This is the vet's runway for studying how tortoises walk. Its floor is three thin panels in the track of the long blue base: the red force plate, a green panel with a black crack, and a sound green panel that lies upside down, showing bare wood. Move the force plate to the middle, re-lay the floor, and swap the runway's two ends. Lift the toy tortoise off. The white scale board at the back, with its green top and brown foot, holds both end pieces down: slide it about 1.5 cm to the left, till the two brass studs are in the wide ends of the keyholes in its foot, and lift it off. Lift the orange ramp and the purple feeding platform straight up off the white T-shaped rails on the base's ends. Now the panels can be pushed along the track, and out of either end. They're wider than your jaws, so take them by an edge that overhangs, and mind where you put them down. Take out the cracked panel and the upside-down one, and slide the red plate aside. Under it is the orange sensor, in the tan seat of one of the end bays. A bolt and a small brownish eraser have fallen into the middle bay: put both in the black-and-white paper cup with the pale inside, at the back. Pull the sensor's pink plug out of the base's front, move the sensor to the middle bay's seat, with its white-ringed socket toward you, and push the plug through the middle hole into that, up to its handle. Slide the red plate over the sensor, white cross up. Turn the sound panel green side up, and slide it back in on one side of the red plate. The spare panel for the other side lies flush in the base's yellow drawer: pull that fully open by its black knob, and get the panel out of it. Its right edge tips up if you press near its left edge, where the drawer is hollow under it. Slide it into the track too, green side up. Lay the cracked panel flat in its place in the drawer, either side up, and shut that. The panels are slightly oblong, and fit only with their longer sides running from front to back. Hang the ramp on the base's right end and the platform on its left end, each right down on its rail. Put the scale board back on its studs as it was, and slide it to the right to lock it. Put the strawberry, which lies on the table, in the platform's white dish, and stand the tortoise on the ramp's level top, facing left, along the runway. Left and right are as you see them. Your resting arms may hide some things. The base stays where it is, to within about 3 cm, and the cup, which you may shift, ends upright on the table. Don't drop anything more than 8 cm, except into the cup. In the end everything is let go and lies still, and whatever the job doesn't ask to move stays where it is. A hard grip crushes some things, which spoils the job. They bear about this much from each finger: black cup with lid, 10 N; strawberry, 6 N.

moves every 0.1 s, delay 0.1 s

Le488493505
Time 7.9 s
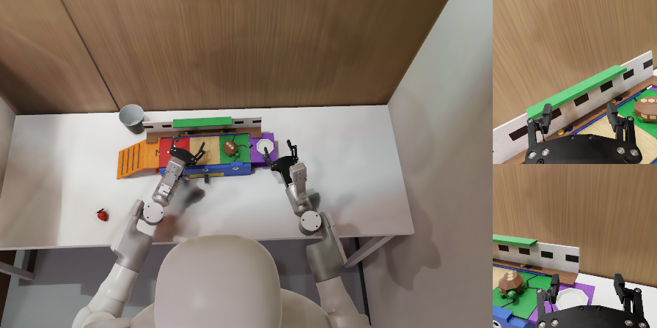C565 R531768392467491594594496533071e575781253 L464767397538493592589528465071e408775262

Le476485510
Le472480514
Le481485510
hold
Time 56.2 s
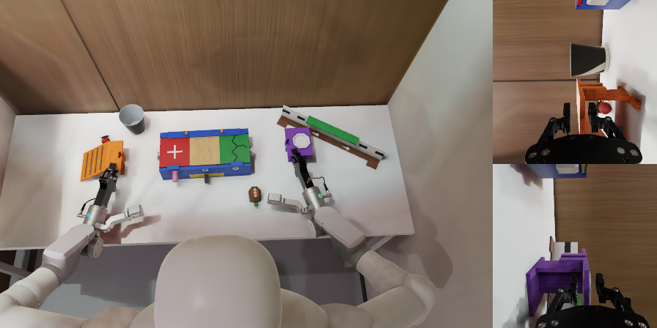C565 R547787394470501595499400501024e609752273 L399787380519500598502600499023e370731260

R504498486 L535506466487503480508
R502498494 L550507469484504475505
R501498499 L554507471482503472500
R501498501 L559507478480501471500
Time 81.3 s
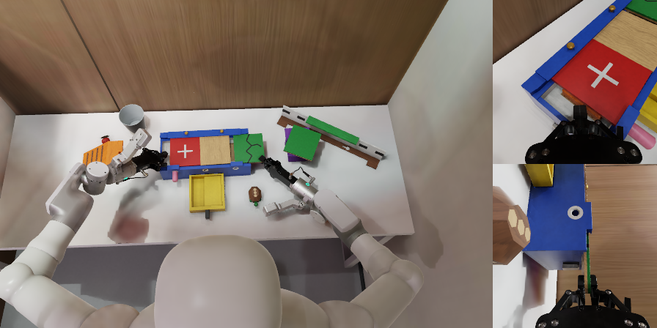C565 R519788390424500565500400500007e603753283 L440787393561554558569500428000e378733280

R521493502 L504500501
R517488502 L507500501
R509478490 L517500501
R503472478501501499495 L523500501
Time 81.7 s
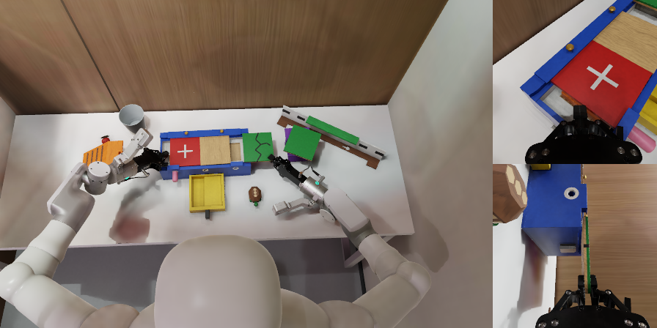C565 R526785390425501566500400500007e607750280 L442788394560555558569500428000e378733281

R490476464501500495495 L529499501
R478482456502500493495 L530500501
R463490453503499490495 L531499500
R455499454503499487495 L530500500
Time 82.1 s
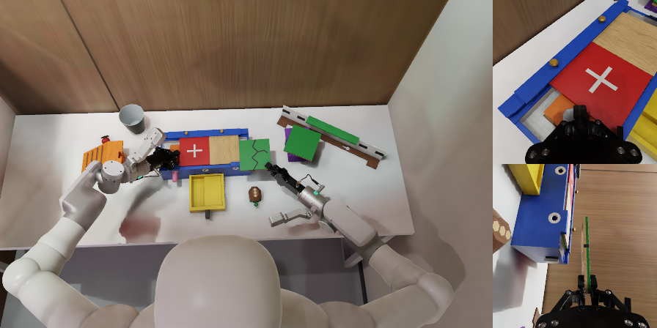C565 R521777376426506567491400498007e614744273 L451788395560555558570500428000e381735284

R451501455503499486495 L530500500
R451500456502498486495 L530499501
R450499458502498487495 L527499500
R450499460503497487495 L523499500
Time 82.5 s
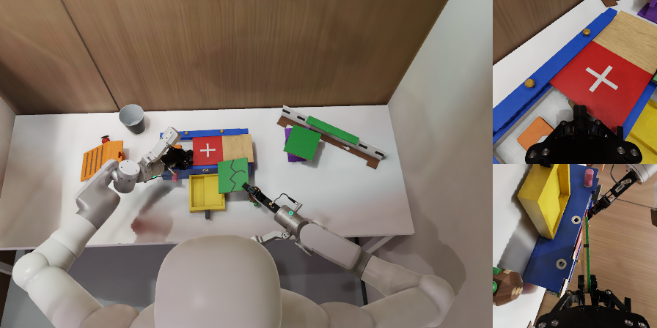C565 R503779359429520567468405494007e614745272 L462788395560555558569500428000e384737287

R459506478502497490495 L515499500
R468511497502498493495 L509499500
R484513512501500496495 L501499500
R492511515 L498499499
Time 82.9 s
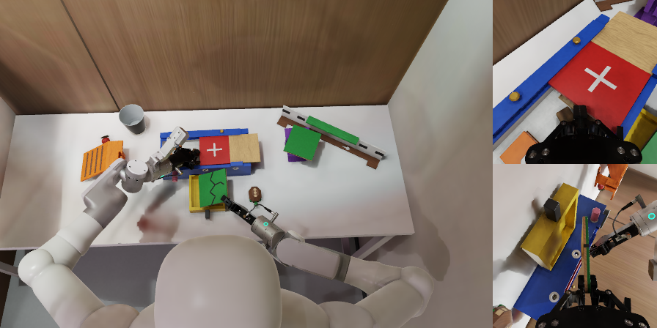C565 R488783353430528566456411491007e607751278 L467788395561555558569500428000e386738289

R499506511 L497499500
R499501504
R500498500
hold
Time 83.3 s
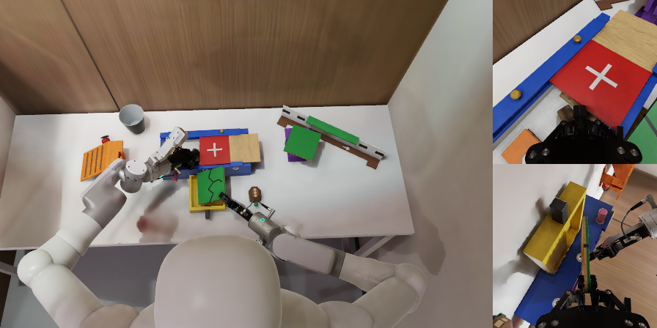C565 R487785356430528566455411491007e605753280 L466788395561555558569500428000e386738289

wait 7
R499501500
R497503500
R494506500
R492509500498500500495
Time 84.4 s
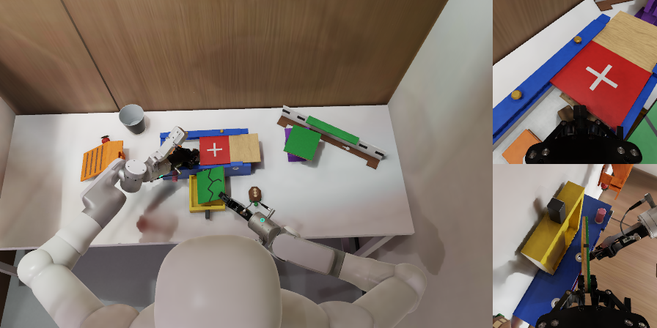C565 R486785356430528566455411491007e605753280 L466788395561555558569500428000e386738289

R493509499
R495508499
R496507499
R497505500
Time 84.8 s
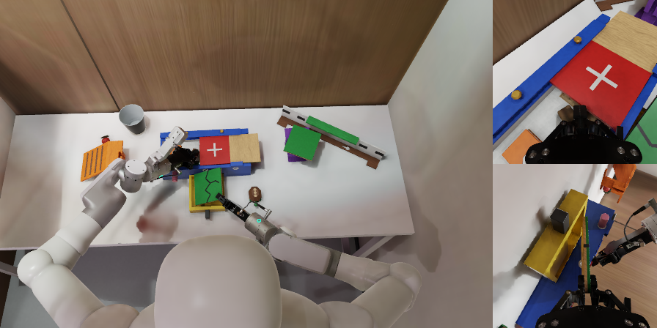C565 R484788356430529566456411492007e603755281 L466788395561555558569500428000e386738289

R498503499
R499502498
R499502497
R498502496
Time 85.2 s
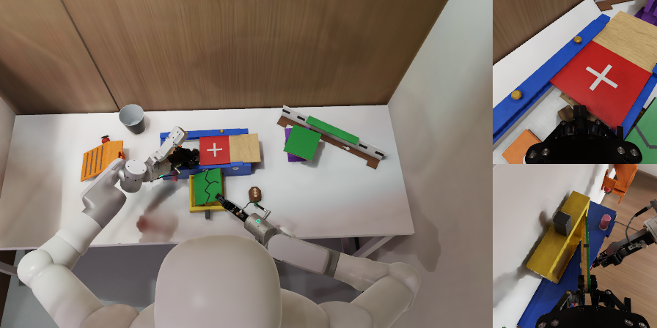C565 R484788356430529566456411492007e602755281 L466788395561555558569500428000e386738289

R498501496
R498501497
R498502498499501499495
R498503498
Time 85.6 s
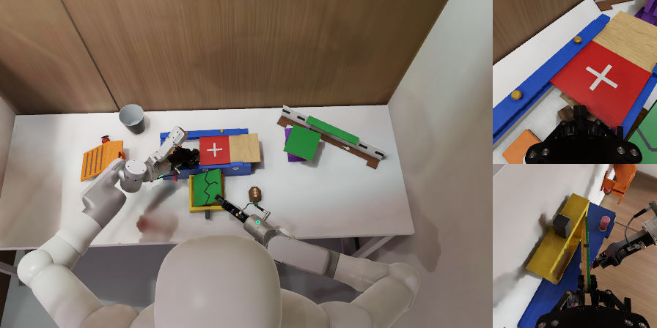C565 R484789355431529566455411493007e602756281 L466788395561555558569500428000e386738289

R495502498497501500495
R495504499495502500495
R494504499496502500495
R494505499
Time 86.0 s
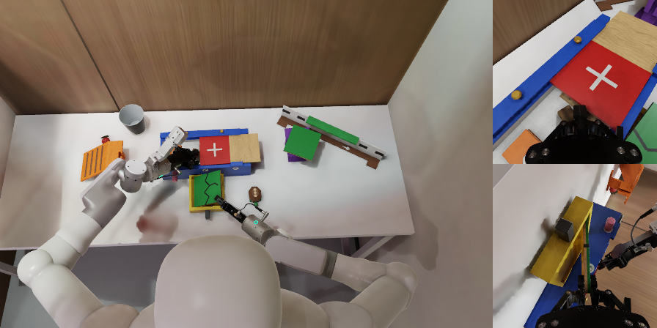C565 R483790355433533566455411498007e601757282 L466788395561555558569500428000e386738289

R495506500
R496509500
R497506500
R497505499
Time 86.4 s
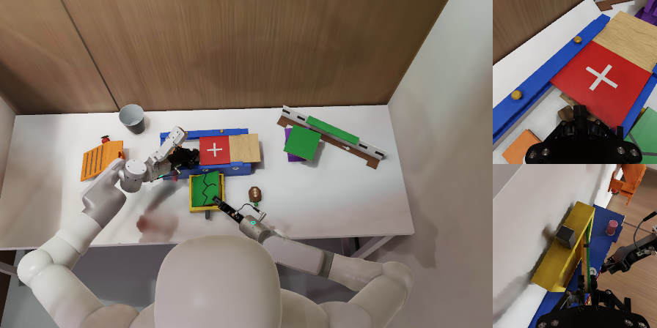C565 R481792355433533566455411499007e599758282 L466788395561555558569500428000e386738289

R498503499
R499502499
R499502499
R499502499
R499502499
R499501499
R499501499
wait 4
R499501500499500500514
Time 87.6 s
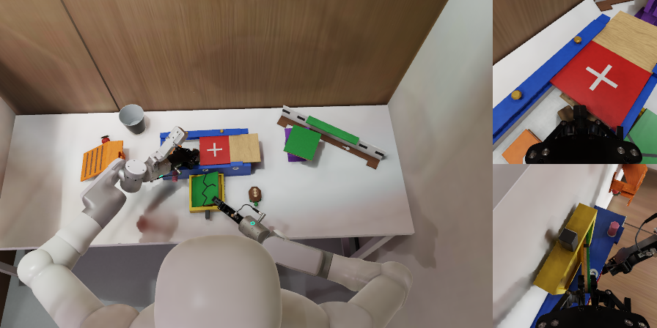C565 R481793355433533567455411499007e599758282 L466788395561555558569500428000e386738289

R499501500499500500512
R499500500500500500510
R501500500
hold
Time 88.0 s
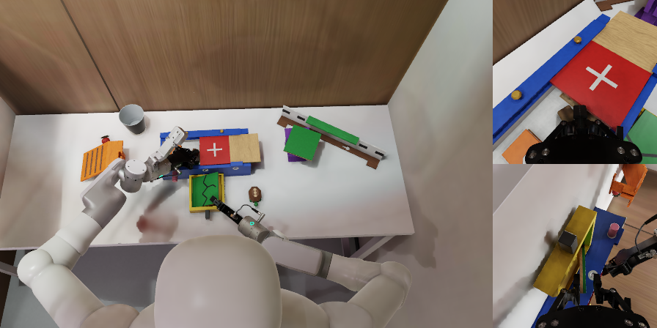C565 R480793355433534566455411499018e598758282 L466788395561555558569500428000e386738289

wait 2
R502500500
R503499499
R506497495
R508495493
R510494492
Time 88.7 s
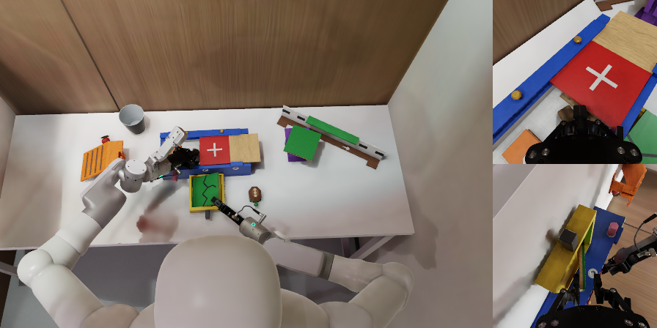C565 R482792354433534566455411499018e600758281 L466788395561555558569500428000e386738289

R510493492
R508490494500500500482
R506488496500500500482
R504490498500500500491
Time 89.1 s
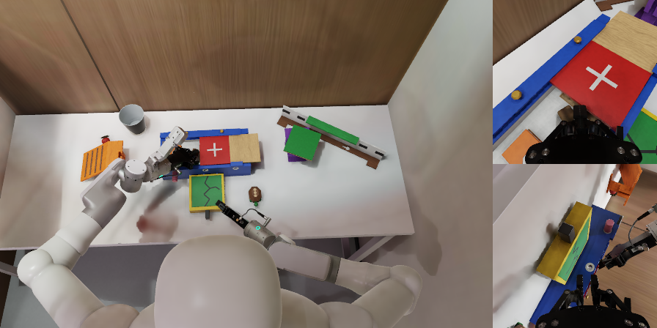C565 R485789350433534566455411499005e603755279 L466788395561555558569500428000e386738289

R502492500
R501495501
R501497501
hold
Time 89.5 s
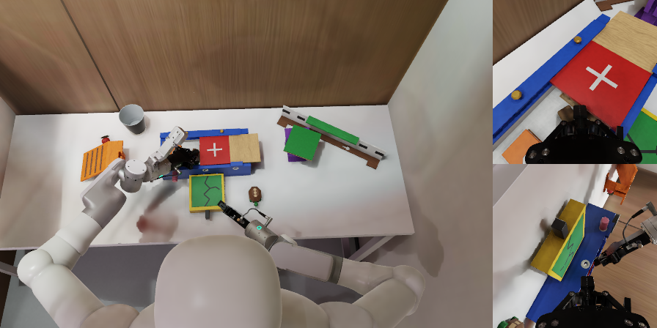C565 R485787350433534566455411499000e604754279 L466788395561555558569500428000e386738289

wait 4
R499501496493502501500
R499502492486504501500
R495503487479508502500
R493506484473511503500
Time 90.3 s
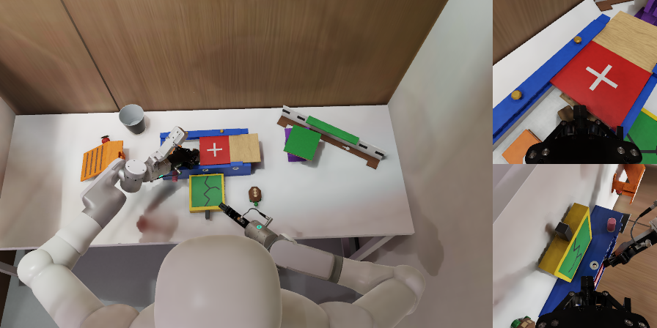C565 R486788348436544564455412515000e604755279 L466788395561555558569500428000e386738289

R491510488481507503500
R493515496492503502500
R497524500496502500500
R496526501
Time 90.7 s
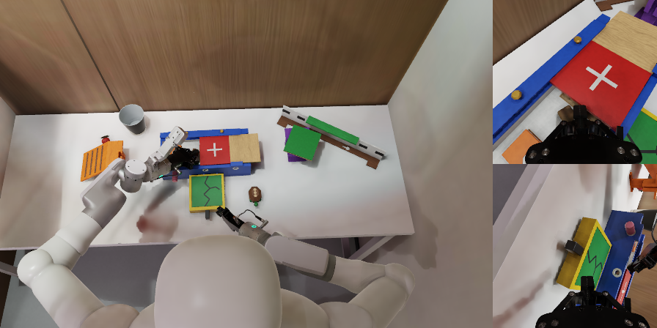C565 R484793344440555558460417538000e599758281 L466788395561555558569500428000e386738289

R496521504
R497516506
R498508513
R498505518
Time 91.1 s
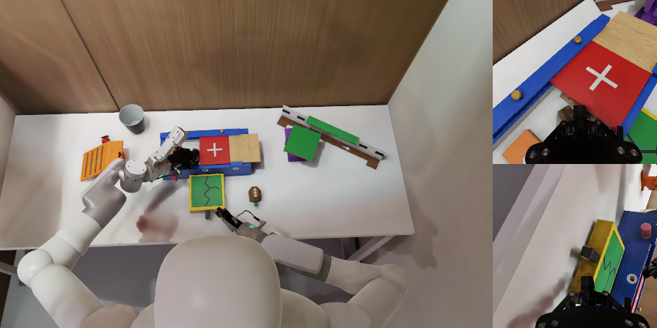C565 R483800347441556558460417539000e597760281 L466788395561555558569500428000e386738289

R498500527
R498499531
R498499534
R498499535
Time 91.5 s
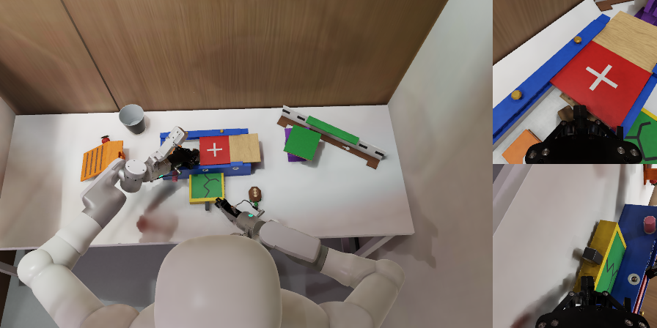C565 R482801356441557557459418539000e594760285 L466788395561555558569500428000e386738289

R498499534
R498499534
R498500533
R498500531
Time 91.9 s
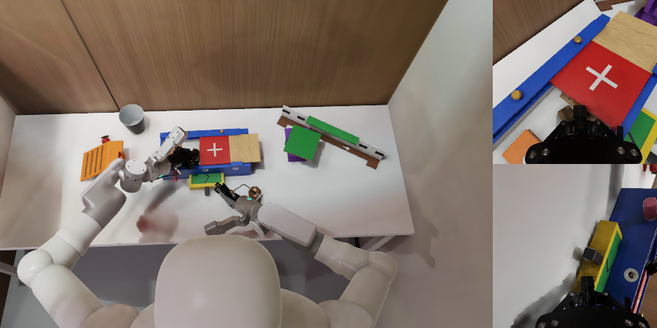C565 R481801369441556557459417539000e589760290 L466788395561555558569500428000e386738289

R499500524
R499500517
R499500512
R499500509
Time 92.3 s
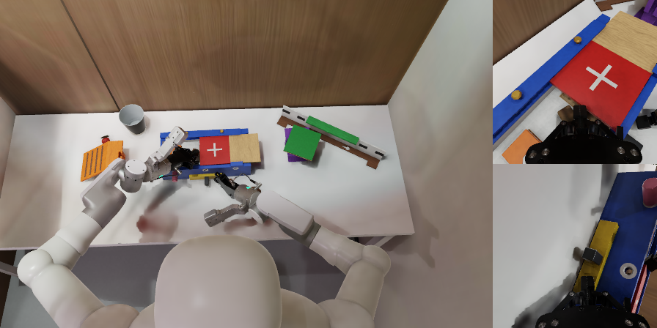C565 R481801377441556558460417539000e586759294 L466788395561555558569500428000e386738289

R500500506
R500500504
R500500502
hold
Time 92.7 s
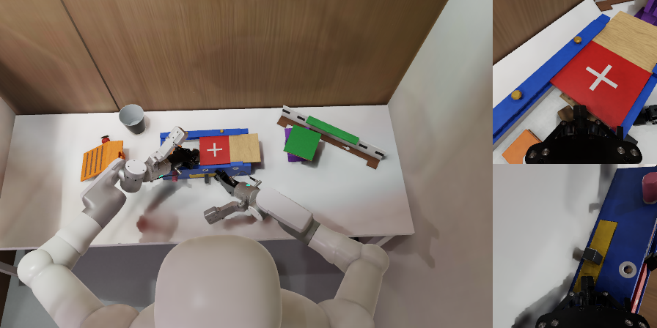C565 R481801379441556557460417539000e585759294 L466788395561555558569500428000e386738289

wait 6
R502496500
R503491498
R509481493
R513474488
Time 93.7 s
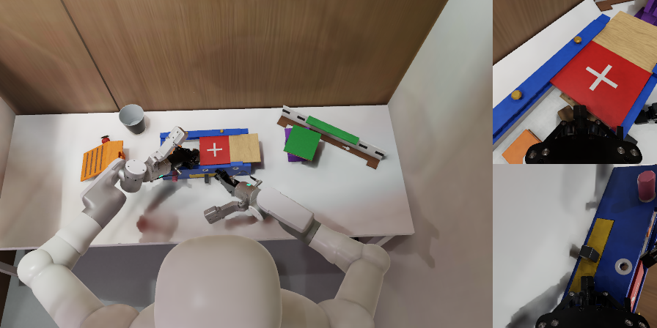C565 R482799378441556558460417540000e587758294 L466788395561555558569500428000e386738289

R524477482501499500524
R532482478501499501524
R545492481504499504519
R550495485508499508505
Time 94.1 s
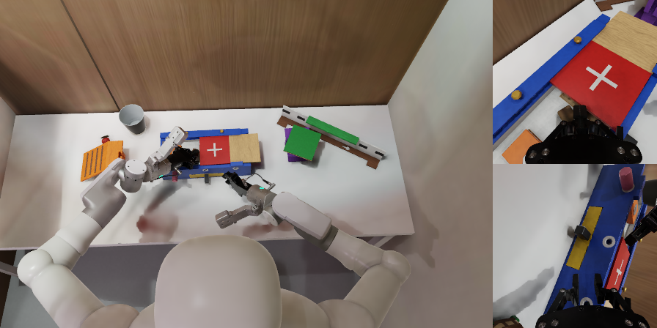C565 R492790372439553559462415537022e598754288 L466788395561555558569500428000e386738289

R556501500512499513500
R554500511516498518500
R552505525517499519500
R545506531517499518500
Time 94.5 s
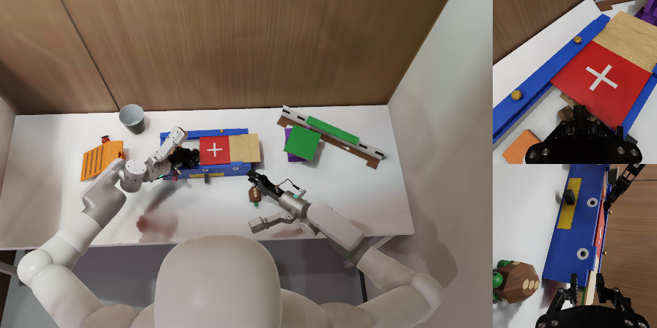C565 R512786374428524565482403516024e610750274 L466788395561555558569500428000e386738289

R530505525512499513500
R518505517507500508500
R507502508503500504500
R502502503
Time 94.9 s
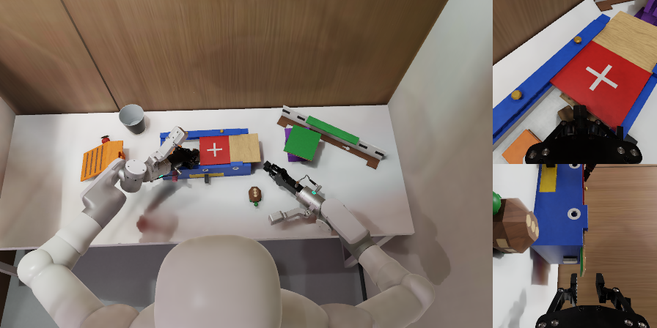C565 R523787383425501566499400500024e607754274 L466788395561555558569500428000e386738289

hold
hold
R498500499
R498500499
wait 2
R496500501
R493500504
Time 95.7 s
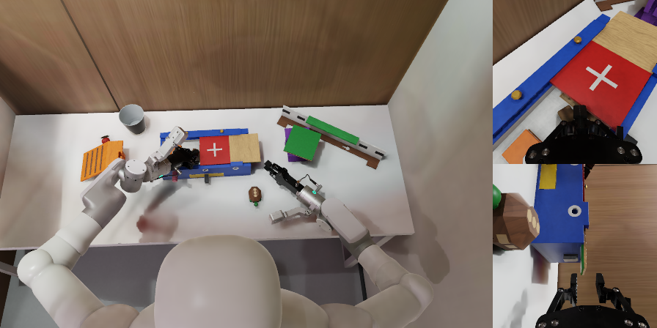C565 R523787383425500566500400500024e606754275 L466788395561555558569500428000e386738289

R487501508500499500500
R483502512
R483502511
R485501510
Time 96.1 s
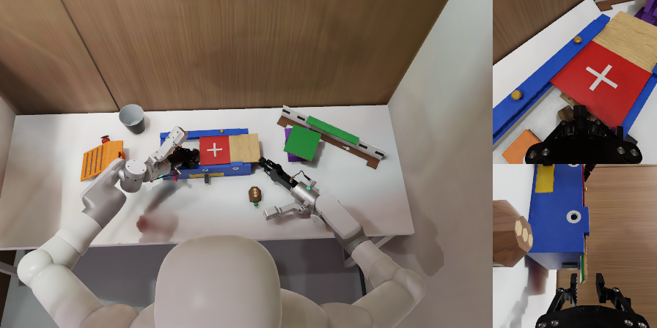C565 R518787387425500566500400500024e603756278 L466788395561555558569500428000e386738289

R490501507
R494501505
R498502502500500500476
R499502500500500500476
